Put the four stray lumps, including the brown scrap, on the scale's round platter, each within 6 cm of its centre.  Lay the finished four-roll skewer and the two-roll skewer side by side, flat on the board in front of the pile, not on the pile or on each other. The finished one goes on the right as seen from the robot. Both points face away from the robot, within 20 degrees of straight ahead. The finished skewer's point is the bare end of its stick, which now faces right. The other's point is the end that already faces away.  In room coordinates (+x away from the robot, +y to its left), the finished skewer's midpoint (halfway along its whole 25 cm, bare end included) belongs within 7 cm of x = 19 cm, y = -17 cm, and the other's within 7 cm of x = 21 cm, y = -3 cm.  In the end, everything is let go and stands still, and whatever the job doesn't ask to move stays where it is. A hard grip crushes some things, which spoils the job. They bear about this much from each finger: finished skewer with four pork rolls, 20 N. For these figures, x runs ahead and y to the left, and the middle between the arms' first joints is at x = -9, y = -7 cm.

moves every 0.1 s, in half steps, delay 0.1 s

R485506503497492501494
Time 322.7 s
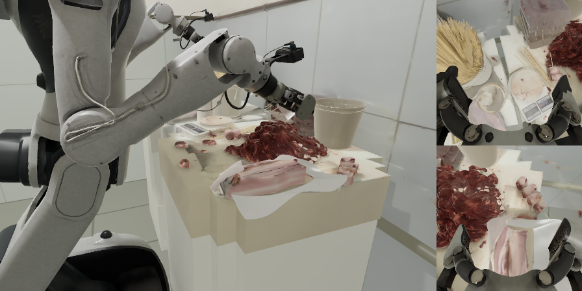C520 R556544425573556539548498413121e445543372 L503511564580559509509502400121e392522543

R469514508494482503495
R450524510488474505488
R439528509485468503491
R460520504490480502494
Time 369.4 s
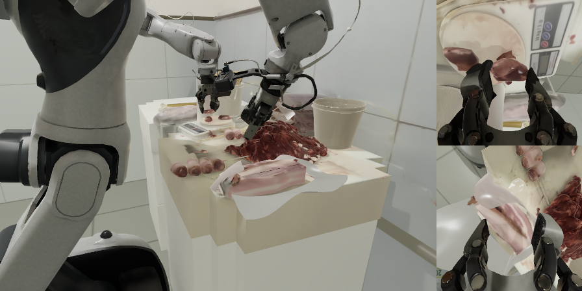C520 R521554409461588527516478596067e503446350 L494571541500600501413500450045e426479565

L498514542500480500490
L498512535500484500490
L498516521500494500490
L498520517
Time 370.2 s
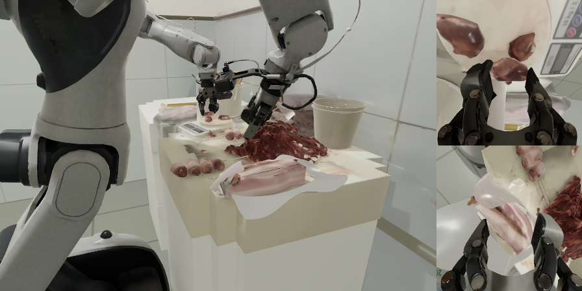C520 R521554409461588527516478596067e503446350 L494577550500600500419501442045e424480565

L498514504
L498514504
L498514504
L498514504
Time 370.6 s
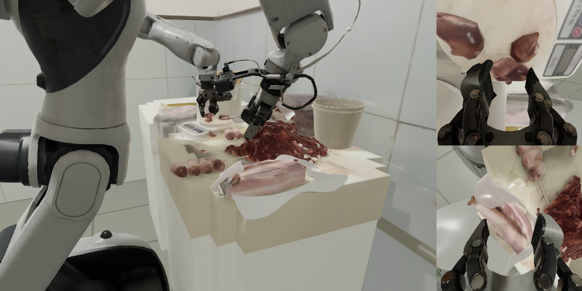C520 R521554409461588527516478596067e503446350 L494579551501600501419501442045e425481565

L499510502
L500506500499500502515
L500504500500500500515
L498502499500500500512
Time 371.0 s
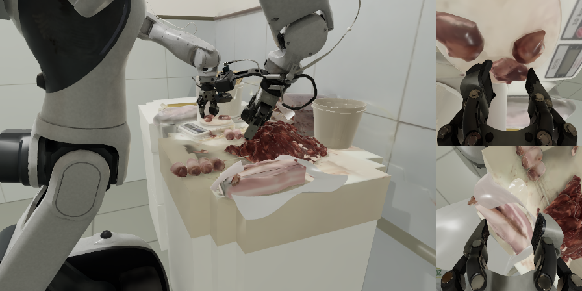C520 R521554409461588527516478596067e503446350 L494580551500600500419500442050e425482565

hold
hold
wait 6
L500476500
L500450500
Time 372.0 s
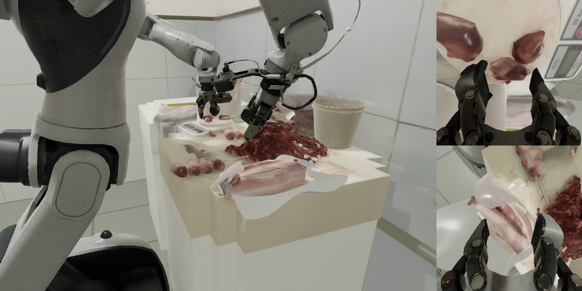C520 R521554409461588527516478596067e503446350 L493580551500600500419500442058e425481565

L507438474499494497500
L505440446500488496500
L503466429497488496496
L501492428497486496500
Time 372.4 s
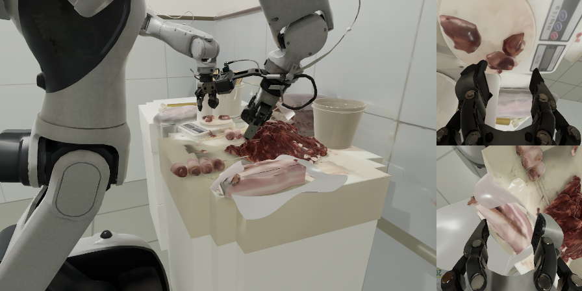C520 R521554409461588527516478596067e503446350 L493570544500600500423500437057e423478566

L499506428497486496500
L498508422497488496500
L498506422497486496500
L498506422496488498500
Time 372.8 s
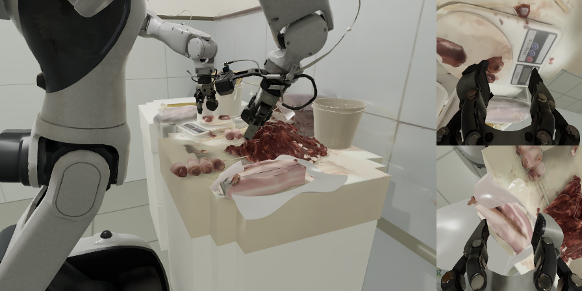C520 R521554409461588527516478596067e503446350 L492571528503600499432501427054e426480564

L497506424498490499494
L498506422498490499494
L498506422496490498500
L498506425497488496495
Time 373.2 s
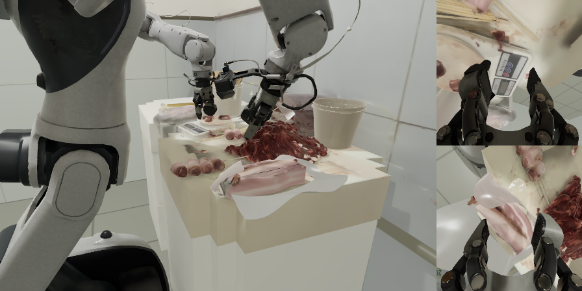C520 R521554409461588527516478596067e503446350 L492572515504600498438501421049e431483562

L498506422497486496500
L498506422496488498500
L497506424496488498500
L498506422497488496500
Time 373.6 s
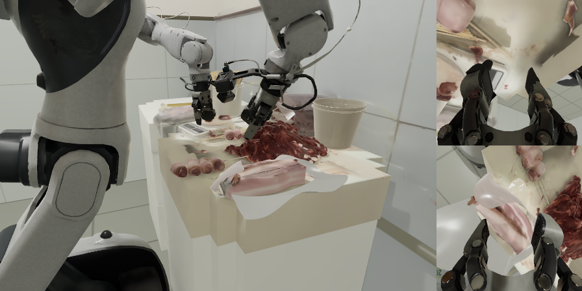C520 R521554409461588527516478596067e503446350 L491573500506600497448501415045e437487558

L496506421497488496500
L497506427498488499500
L498506438498492499500
L502504449499494497500
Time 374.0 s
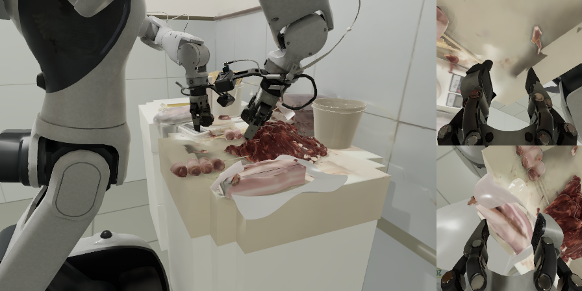C520 R521554409461588527516478596067e503446350 L490575485508600497457501410045e444492552

L502504461499494497500e524500479
L500502469498494499500e522496484
L502500479
L504500479499496497500
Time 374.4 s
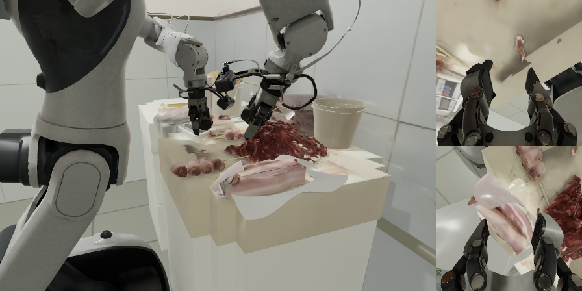C520 R521554409461588527516478596067e503446350 L489576479508600497460500408045e447493548

L503502481
L501502485
L503500486501498498500
L504500488
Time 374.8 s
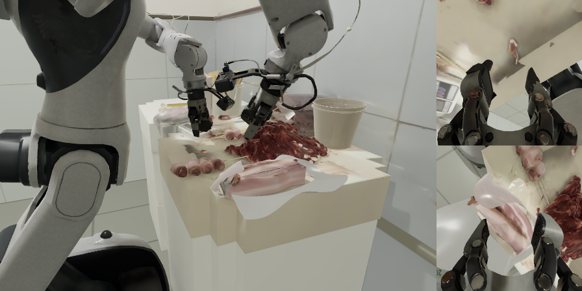C520 R521554409461588527516478596067e503446350 L489576475509600496462500407045e449494546

L503502486500498500500
L503502490
L501500494
hold
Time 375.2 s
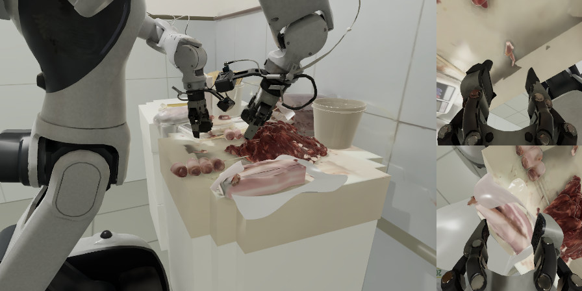C520 R521554409461588527516478596067e503446350 L489576473509600497463500407045e450495545

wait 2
L505522496
L509546496
L505556498
L503554499
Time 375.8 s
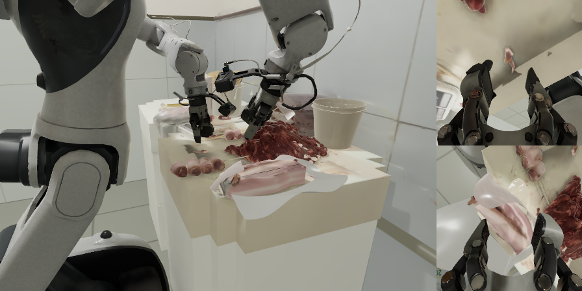C520 R521554409461588527516478596067e503446350 L491582473509599497463500407045e450498543

L503550499
L503546499
L503526499500500500460
L500508500500500500460e492512498
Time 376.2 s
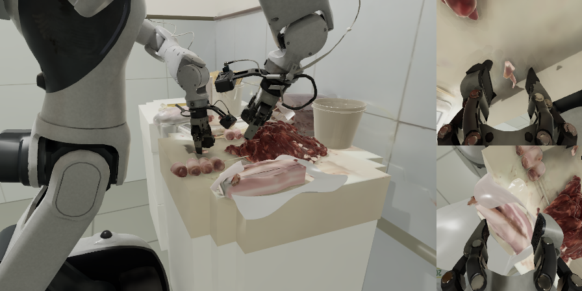C520 R521554409461588527516478596067e503446350 L491591473509600497464500407032e449502540

L503500499500500500468e493508501
L500500500498500499484
L502500501499500497484
L502500501500500500484
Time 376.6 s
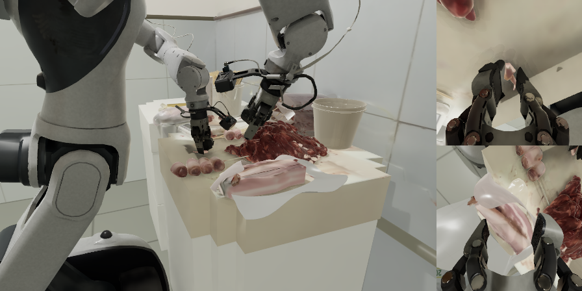C520 R521554409461588527516478596067e503446350 L491591472509599496463500407016e448504540

L496486503
L494470503
L493452505
L490442506
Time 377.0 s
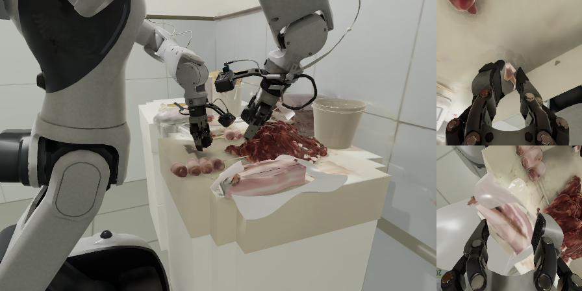C520 R521554409461588527516478596067e503446350 L490588473509600496463500407016e448502542

L493450505
L495462504
L497480501
L500492500
